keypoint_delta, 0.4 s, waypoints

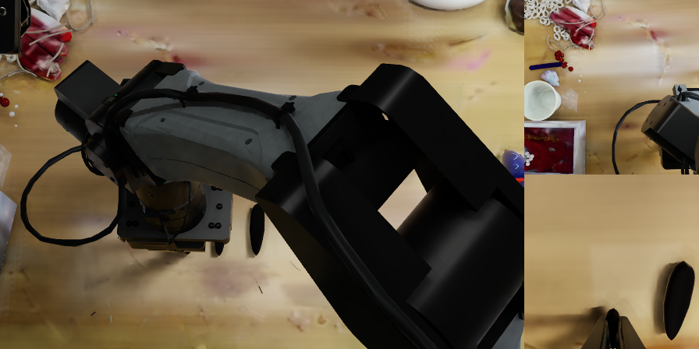R -85 675 243, 1 100 -2, 100 -1 -3, 7. L -218 372 298, 0 87 49, 100 2 -4, 98. Camera 693, -1 90 43, 100 1 0

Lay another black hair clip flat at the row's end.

R500498500474499502524499500 L500500500500500500500500500
